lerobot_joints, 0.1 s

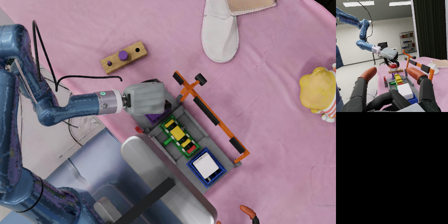R joints 15 -89 -10 -93 -89 85 71, 284 -171 208, 18 97 15, 97 -16 -17, 60, tips 29 91 127, 23 142 141, 4 69 73, -14 77 68, -33 79 67. L joints -45 -76 8 -113 60 65 65, 337 189 107, 19 16 -97, 71 -70 3, 43, tips -17 90 123, -3 128 151, 7 71 81, 25 77 72, 45 80 77. Camera 223 -9 1374, 10 11 -99, 74 -67 0
{"right_j1.pos": 14.5, "right_j2.pos": -88.7, "right_j3.pos": -10.1, "right_j4.pos": -93.4, "right_j5.pos": -88.8, "right_j6.pos": 85.4, "right_j7.pos": 71.4, "right_grip.pos": 58, "right_thumb_x.pos": 28.9, "right_thumb_y.pos": 91.4, "right_thumb_z.pos": 127.3, "right_index_x.pos": 22.6, "right_index_y.pos": 141.9, "right_index_z.pos": 140.7, "right_middle_x.pos": 3.6, "right_middle_y.pos": 69.1, "right_middle_z.pos": 73.4, "right_ring_x.pos": -13.6, "right_ring_y.pos": 77.3, "right_ring_z.pos": 67.6, "right_little_x.pos": -32.5, "right_little_y.pos": 79.4, "right_little_z.pos": 67.3, "left_j1.pos": -45.1, "left_j2.pos": -75.8, "left_j3.pos": 7.6, "left_j4.pos": -112.6, "left_j5.pos": 59.8, "left_j6.pos": 64.5, "left_j7.pos": 64.7, "left_grip.pos": 44, "left_thumb_x.pos": -17.0, "left_thumb_y.pos": 90.1, "left_thumb_z.pos": 123.1, "left_index_x.pos": -2.9, "left_index_y.pos": 128.1, "left_index_z.pos": 150.7, "left_middle_x.pos": 7.0, "left_middle_y.pos": 71.3, "left_middle_z.pos": 80.6, "left_ring_x.pos": 24.7, "left_ring_y.pos": 76.8, "left_ring_z.pos": 71.6, "left_little_x.pos": 45.0, "left_little_y.pos": 79.6, "left_little_z.pos": 77.0}

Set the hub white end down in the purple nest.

{"right_j1.pos": 14.5, "right_j2.pos": -88.7, "right_j3.pos": -10.1, "right_j4.pos": -93.4, "right_j5.pos": -88.8, "right_j6.pos": 85.4, "right_j7.pos": 71.4, "right_grip.pos": 64, "right_thumb_x.pos": 28.9, "right_thumb_y.pos": 91.9, "right_thumb_z.pos": 126.9, "right_index_x.pos": 22.6, "right_index_y.pos": 141.4, "right_index_z.pos": 140.7, "right_middle_x.pos": 3.6, "right_middle_y.pos": 69.1, "right_middle_z.pos": 73.4, "right_ring_x.pos": -13.6, "right_ring_y.pos": 77.3, "right_ring_z.pos": 67.5, "right_little_x.pos": -32.5, "right_little_y.pos": 79.4, "right_little_z.pos": 67.3, "left_j1.pos": -46.2, "left_j2.pos": -76.8, "left_j3.pos": 7.7, "left_j4.pos": -111.2, "left_j5.pos": 59.6, "left_j6.pos": 63.6, "left_j7.pos": 65.2, "left_grip.pos": 0, "left_thumb_x.pos": -17.0, "left_thumb_y.pos": 89.9, "left_thumb_z.pos": 123.3, "left_index_x.pos": -2.9, "left_index_y.pos": 128.0, "left_index_z.pos": 150.7, "left_middle_x.pos": 7.0, "left_middle_y.pos": 71.3, "left_middle_z.pos": 80.6, "left_ring_x.pos": 24.7, "left_ring_y.pos": 76.8, "left_ring_z.pos": 71.6, "left_little_x.pos": 45.1, "left_little_y.pos": 79.6, "left_little_z.pos": 77.2}
